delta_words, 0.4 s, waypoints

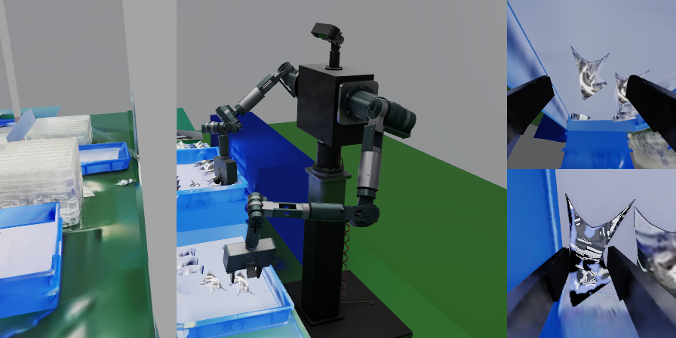R -111 788 1838, 4 99 -12, -41 13 90, 40. L -27 854 1336, -13 91 40, -95 0 -31, 79. Camera 949, 0 34 94, 100 0 0

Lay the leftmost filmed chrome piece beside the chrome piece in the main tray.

R right 1 up 5 tipaway 1 close 40 L right 0 open 1
